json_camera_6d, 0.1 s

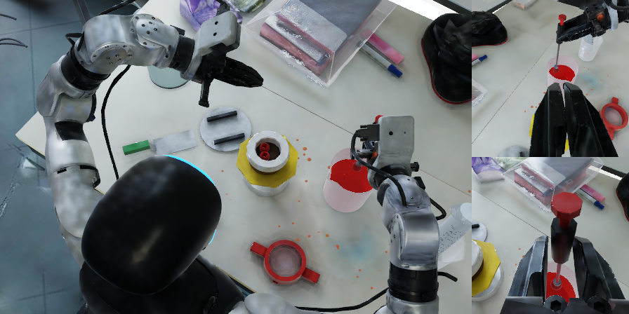R 230 -39 810, -2 -63 78, 100 -4 -1, 17. L 30 -116 735, 90 26 36, -8 89 -45, 0. Camera 927, 0 -45 -89
{"right": {"position": [0.230, -0.039, 0.810], "rotation": [-0.035, -0.778, -0.627, 0.999, -0.038, -0.007], "gripper": 0.017}, "left": {"position": [0.030, -0.116, 0.735], "rotation": [0.437, -0.375, -0.817, -0.077, 0.890, -0.450], "gripper": 0.000}}

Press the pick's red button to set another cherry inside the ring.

{"right": {"position": [0.216, -0.058, 0.762], "rotation": [-0.032, -0.788, -0.615, 0.998, -0.061, 0.027], "gripper": 0.000}, "left": {"position": [0.030, -0.117, 0.735], "rotation": [0.436, -0.376, -0.818, -0.076, 0.890, -0.450], "gripper": 0.000}}
